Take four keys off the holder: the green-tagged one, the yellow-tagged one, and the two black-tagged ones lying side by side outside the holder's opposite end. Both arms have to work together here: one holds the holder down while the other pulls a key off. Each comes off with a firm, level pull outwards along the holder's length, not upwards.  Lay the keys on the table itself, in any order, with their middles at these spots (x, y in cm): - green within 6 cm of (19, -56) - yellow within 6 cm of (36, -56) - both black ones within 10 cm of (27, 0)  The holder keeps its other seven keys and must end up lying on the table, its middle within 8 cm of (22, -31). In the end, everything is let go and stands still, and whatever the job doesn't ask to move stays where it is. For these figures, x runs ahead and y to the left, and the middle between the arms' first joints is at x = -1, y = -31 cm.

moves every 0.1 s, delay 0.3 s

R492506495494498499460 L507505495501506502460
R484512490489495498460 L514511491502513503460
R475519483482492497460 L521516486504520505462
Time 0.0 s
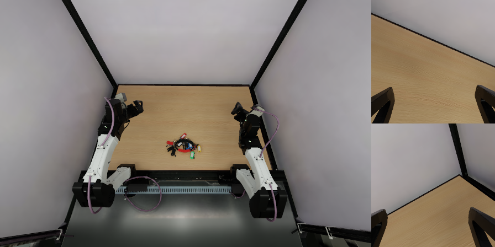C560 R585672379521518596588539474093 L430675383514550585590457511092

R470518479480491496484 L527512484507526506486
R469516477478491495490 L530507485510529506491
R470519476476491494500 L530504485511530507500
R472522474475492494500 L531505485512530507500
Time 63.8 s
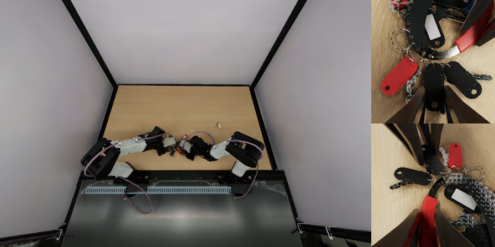C560 R493736338428566520525498597018 L473741342545588514537496407021

R502502503 L471492506503499503490
R504503503500503498490 L467494507503498505490
R506507503500503496490 L463496507502497506490
R509510502499504495490 L460498508502496508490
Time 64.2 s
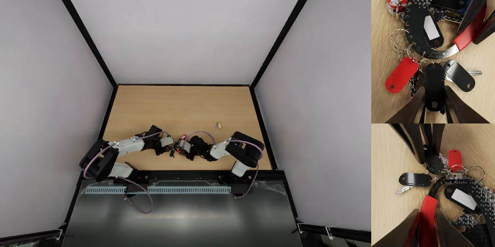C560 R491734338425563518523499597018 L471739342550586510533492406021

R508508504500504496490 L461496505501497507490
R502501507501504499490 L469494498500501505490
R502501506501504499490 L474492497500502503490
R502502506501504499490 L484492496499503502490
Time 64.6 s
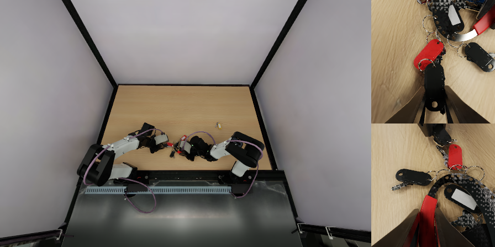C560 R493736337427566517522500598018 L461737346547587515538496408021

R502501506502504499490 L489491496499504501490
R502501506502504499490 L492489498499504500490
R502501506501504499490 L492487501
R502501506501504499490 L493485503
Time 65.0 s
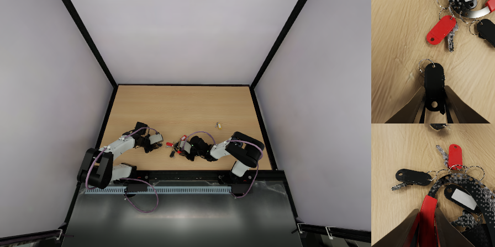C560 R493736337427566517522500598018 L454737345544589515539497408021

R502501506501504499490 L495485504501502499490
R502501506501504499490 L495485504
R502501507501504499490 L495484504
R502501507501504499490 L497485504
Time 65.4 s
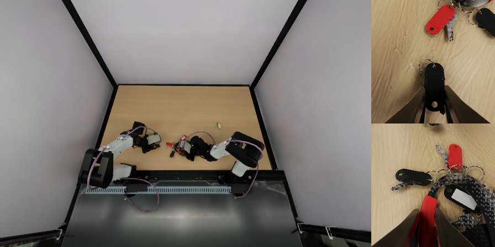C560 R493736337427566517522500598018 L450737345543589514538495408021

R502501506501504499490 L499486503
R502501506502504499490 L502488502
R502501506502504499490 L502488503
R502501506502504499490 L502488504
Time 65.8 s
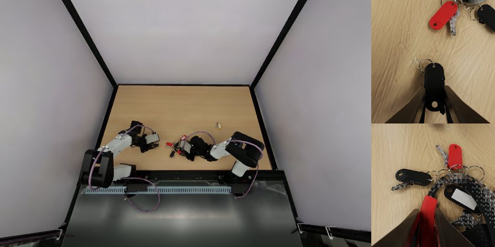C560 R493736337427566517522500598018 L448736345543589513538495407021

R502501506501504499490 L502488504
R502501506501504499490 L502488504
R502501506501504499490 L502488504
R502501507501504499490 L502489503
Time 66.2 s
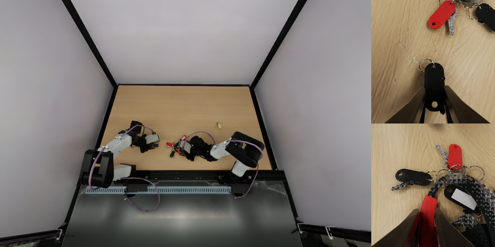C560 R493736337427566517522500598018 L448736345543589513537495407021

R502501507501504499490 L501493501
R502501506501503499490 L501498499
R502501505501503499490
R501501504501503499490
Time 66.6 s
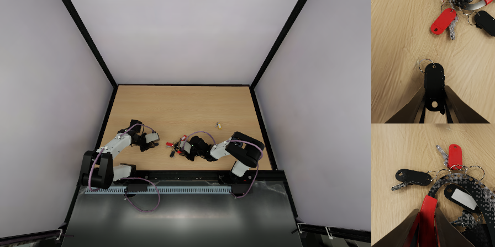C560 R493736337427566517522500598018 L449733346544588514537497407021

R501501504501503499490
R501501505501503499490
R502501506501503499490
R502501506501503499490
R502501505501503499490
R501501504501503499490
R501501504501503499490
R502501505501503499490
R502501506501503499490
R502501506501503499490
R501501504501503499490
R501501504501503499490
R501501505501503499490 L491500510501499499490
R502501506501503499490 L483499520502498497490
R502501506501503499490 L474499530503497496490
R502501505501503499490 L472498534505499496490
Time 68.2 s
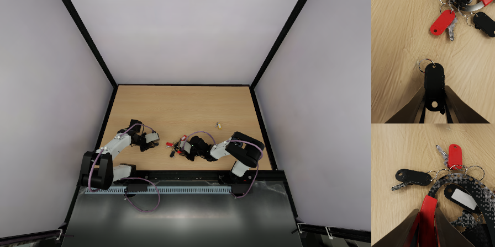C560 R493736337427566517522500598018 L449733346545588514537496407021

R501501504501503499490 L473498534506501496490
R501501504501503499490 L483498523506503497490
R501501505501503499490 L483498523506502496490
R502501506501503499490 L481498525506502496490
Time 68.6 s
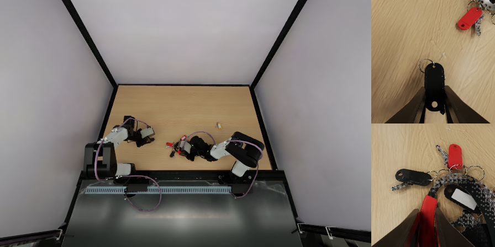C560 R493736337427566517522500598018 L440733356547586518544495410021

R502501506501503499490 L474497533506500495490
R502501505501503499490 L480498525505500497490
R501501504501503499490 L482500523505501497490
R501501504501503499490 L482503523505501496490
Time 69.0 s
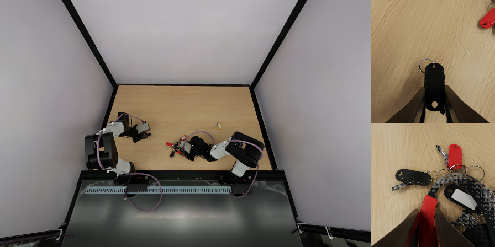C560 R493736337427566517522500598018 L433732365550584523545497411021

R501501505501503499490 L481504525504500496490
R502501506501503499490 L484512519504500497490
R502501506501503499490 L491518511504501498490
R502501505501503499490 L497518506503502499490
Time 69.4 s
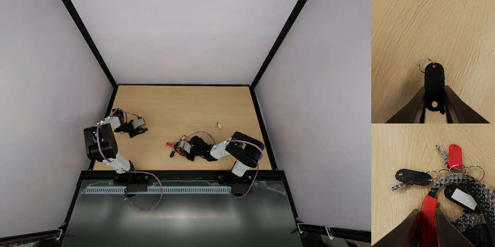C560 R493736337427566517522500598018 L427733374552581526547498412021

R501501504501503499490 L498517504503502499490
R501501505501503499490 L499512501503501500490
R501501505501503499490 L500510500503501500490
R502501506501503499490 L500510498
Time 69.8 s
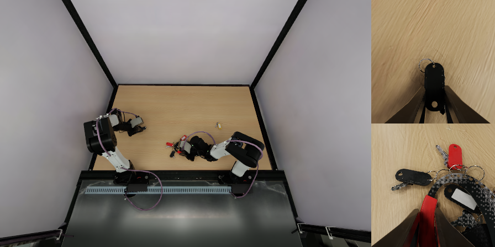C560 R493736337427566517522500598018 L425738377553581526547498412021

R502501505501503499490 L501512495
R501501505501503499490 L502512493
R501501504501503499490 L502510492
R501501505501503499490 L502509491499501499525
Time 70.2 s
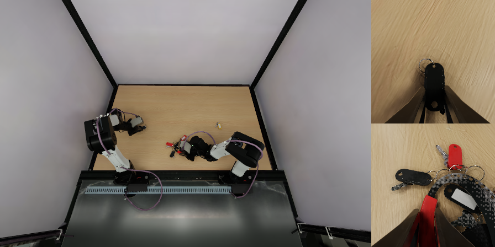C560 R493736337427566517522500598018 L424738379552580529547501412021

R502501505501503499490 L503509490499501498525
R502501506501503499490 L503509490499501498523
R502501505501503499490 L502509490
R501501505501503499490 L502509490
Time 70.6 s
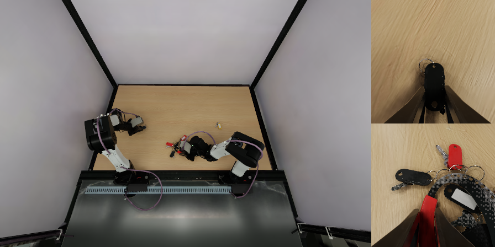C560 R493736337427566517522500598018 L424739379552580529547502412043

R501501505501503499490 L502509490
R501501504501503499490 L502508490
R501501505501503499490 L502496496
R502501505501503499490 L503484502
R502501506501503499490 L507465498497499500494
R502501505501503499490 L512448494498498500494
R501501504501503499490 L523456480496494501500
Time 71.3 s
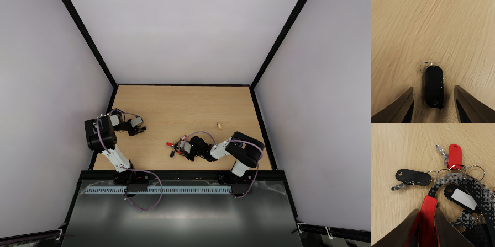C560 R493736337427566517522500598018 L424738379553580529547501412044

R501501504501503499490 L533472470493491502500
R501501505501503499490 L538493462489488502500
R502501506501503499490 L527510465487488502500
R502501506501503499490 L522513469488486503500
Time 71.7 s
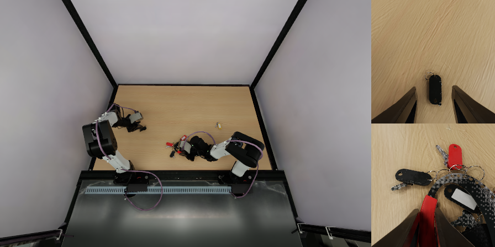C560 R493736337427566517522500598018 L429723379552579533548505413039

R502501505501503499490 L521510475490485505500
R501501504501503499490 L527510470491484506500
R501501504501503499490 L522507477494487505500
R501501505501503499490 L518508479494485505500
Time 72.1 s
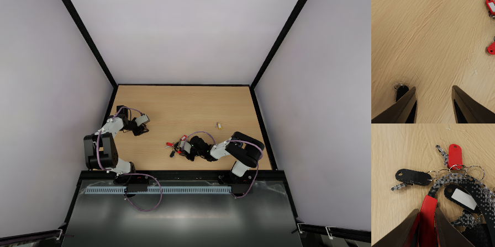C560 R493736337427566517522500598018 L439724369549583527555494417039

R502501506501503499490 L518510479493483505500
R502501506501503499490 L524511474492482506500
R502501505501503499490 L519509479495485505500
R501501504501503499490 L516508482495483506500
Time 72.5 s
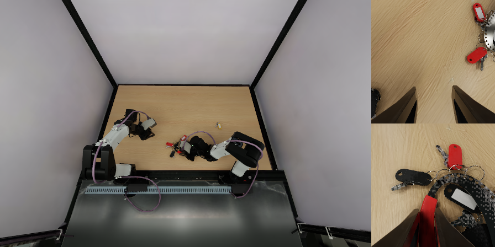C560 R493736337427566517522500598018 L449724361545586525562491422039

R501501504501503499490 L516510482495481506500
R501501505501503499490 L523511476494481507500
R502501506501503499490 L517510481496484505500
R502501506501503499490 L514509484496481505500
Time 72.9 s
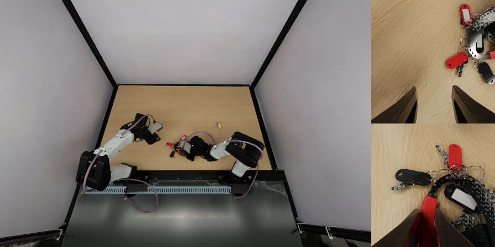C560 R493736337427566517522500598018 L458724353540589523568488428039

R501501505501503499490 L514509484496480506500
R501501504501503499490 L521509479496480506500
R501501504501503499490 L517507484497483505500
R502501505501503499490 L512510492498482505500
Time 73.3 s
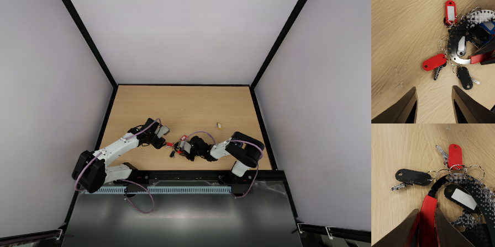C560 R493736337427566517522500598018 L467725345534592521575486435039

R502501506501503499490 L510509499500483504500
R502501506501503499490 L512509499501486504500
R501501505501503499490 L514507500502489502500
R501501504501503499490 L512506506504490501500
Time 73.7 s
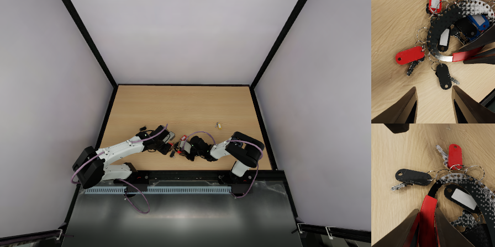C560 R493736337427566517522500598018 L473728336528594516581485444039

R501501504501503499490 L509505511506492499500
R502501505501503499490 L508506512507494499500
R502501506501503499490 L507506512507495499500
R502501506501503499490 L505508510506497500500
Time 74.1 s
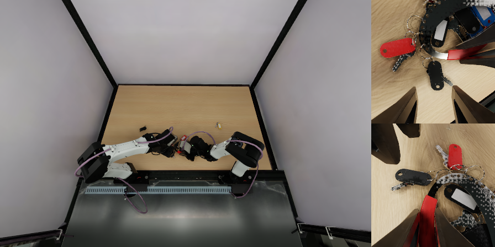C560 R493736337427566517522500598018 L476731333524596514585486449039

R501501505501503499490 L504510508506497500500
R501501504501503499490 L502510508506497500500
R501501504501503499490 L500509507506497501500
R502501505501503499490 L497508506505497502500
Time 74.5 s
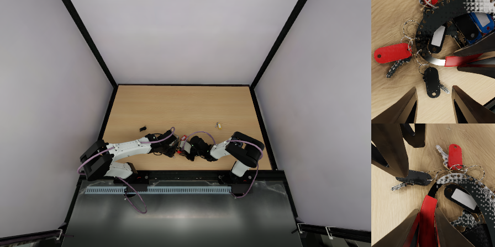C560 R493736337427566517522500598018 L479732334526595516586485450039

R502501506501503499490 L495508505505498502500
R502501506501503499490 L494508505505498502500
R501501505501503499490 L494507505505498502500
R501501504501503499490 L493508504504498503500
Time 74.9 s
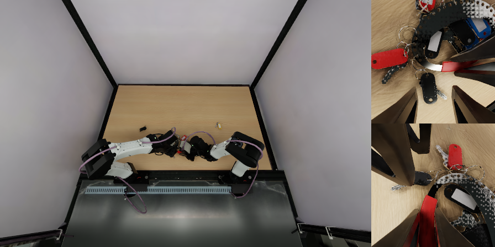C560 R493736337427566517522500598018 L480733335527595517586485451039

R501501504501503499490 L493508504504498503500
R502501505501503499490 L493508504504498503500
R502501506501503499490 L493508504504498503500
R502501506501503499490 L493508504504498503500
R501501505501503499490 L493508504504498503500
R501501504501503499490 L494507503504498503500
R501501504501503499490 L496505502503498502500
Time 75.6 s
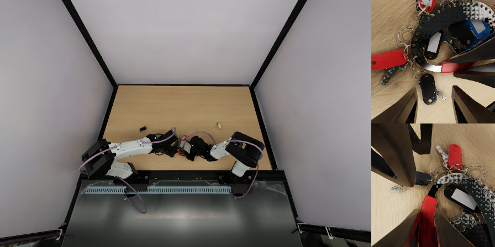C560 R493736337427566517522500598018 L481733335527595518586485451039

R501501505501503499490 L498502502
R502501506501503499490 L499501502
R502501506501503499490
R502501505501503499490
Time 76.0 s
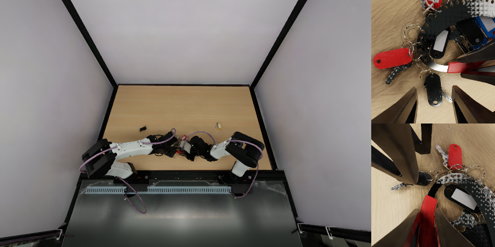C560 R493736337427566517522500598018 L479734336524595520587488451039

R501501504501503499490
R501501504501503499490
R501501505501503499490
R502501506501503499490
R502501506501503499490
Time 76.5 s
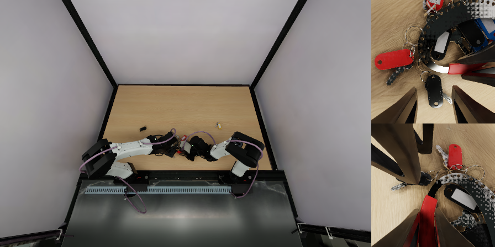C560 R493736337427566517522500598018 L479735336524595521587489452039

R502501505501503499490
R501501504501503499490
R501501504501503499490
R501501505501503499490 L500501498500499500493
R502501506501503499490 L501503495500496501493
R502501506501503499490 L501506494501496501495
R502501505501503499490 L501508495501496501500
R501501504501503499490 L499511499500496501500
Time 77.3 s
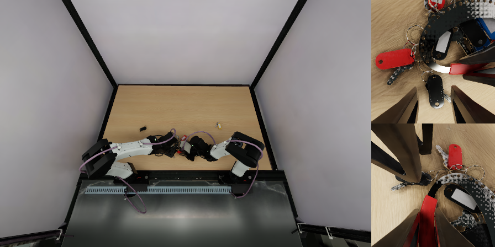C560 R493736337427566517522500598018 L479735335524595522587489453033

R501501504501503499490 L499511501500497501500
R501501505501503499490 L500509502
R502501506501503499490 L501507502
R502501506501503499490 L501507502
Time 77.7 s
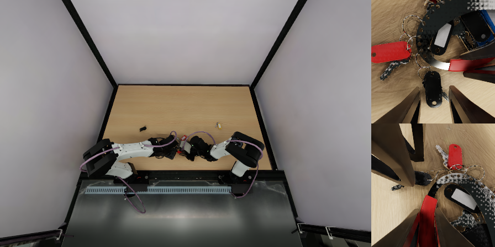C560 R493736337427566517522500598018 L479738334522595522589490455032

R501501505501503499490 L501507502
R501501504501503499490 L501507501
R501501504501503499490 L501505501
R502501505501503499490 L501502501
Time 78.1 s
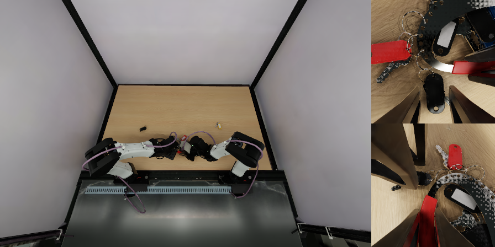C560 R493736337427566517522500598018 L479740334522595523589490456032

R502501506501503499490
R502501506501503499490
R501501505501503499490
R501501504501503499490
